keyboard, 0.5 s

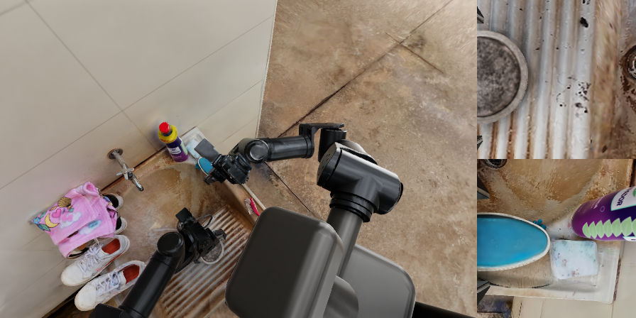R -94 872 302, -37 88 29, 63 0 78, 83. L -100 963 16, 14 96 -23, 74 5 67, 103. Camera 918, 0 93 37, 100 0 0

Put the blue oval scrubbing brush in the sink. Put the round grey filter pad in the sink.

R> a5 f11 w4 L> d2 f11 s3
